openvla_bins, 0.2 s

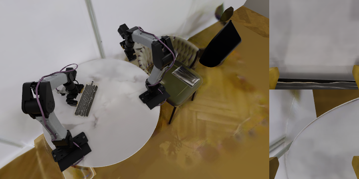R -53 -260 1010, -16 22 96, 47 88 -12, 94. L -390 58 966, 0 54 84, 13 -83 54, 94. Camera 877, 0 -51 -86

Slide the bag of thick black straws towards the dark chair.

117 134 125 128 124 120 255 133 129 128 128 127 128 255
